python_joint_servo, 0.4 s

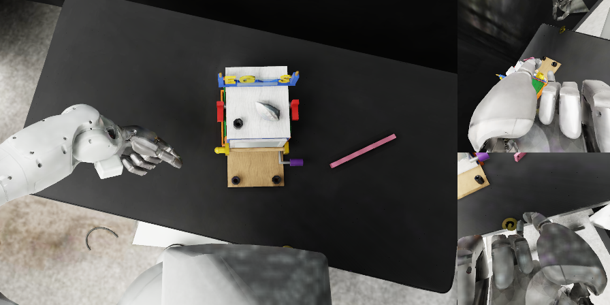R joints -33 -65 54 125 76 1 21, 152 -175 47, 93 -1 -37, 21 -81 55, 9, tips -41 -85 193, -39 -98 191, -24 -78 96, -5 -82 91, 16 -87 80. L joints 61 -64 1 91 -7 24 -30, 319 186 151, -33 -93 -18, 13 14 -98, 27, tips -45 77 196, -44 112 196, -25 77 99, -5 79 94, 14 83 85. Camera 245 48 1012, 15 4 -99, 24 -97 0
right.servo_j([-0.577, -1.128, 0.934, 2.187, 1.325, 0.011, 0.374])
right.gripper.move(0.009)
right.move_thumb(-0.041, -0.085, 0.193)
right.move_index(-0.039, -0.098, 0.191)
right.move_middle(-0.024, -0.078, 0.096)
right.move_ring(-0.005, -0.082, 0.091)
right.move_little(0.016, -0.087, 0.080)
left.servo_j([1.059, -1.118, 0.025, 1.581, -0.124, 0.415, -0.522])
left.gripper.move(0.027)
left.move_thumb(-0.045, 0.077, 0.196)
left.move_index(-0.044, 0.112, 0.196)
left.move_middle(-0.025, 0.077, 0.099)
left.move_ring(-0.005, 0.079, 0.094)
left.move_little(0.014, 0.083, 0.085)

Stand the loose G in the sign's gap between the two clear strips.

right.servo_j([-0.544, -1.157, 0.859, 2.137, 1.067, -0.063, 0.406])
right.gripper.move(0.014)
right.move_thumb(-0.041, -0.084, 0.194)
right.move_index(-0.040, -0.101, 0.193)
left.gripper.move(0.028)
left.move_index(-0.044, 0.111, 0.196)
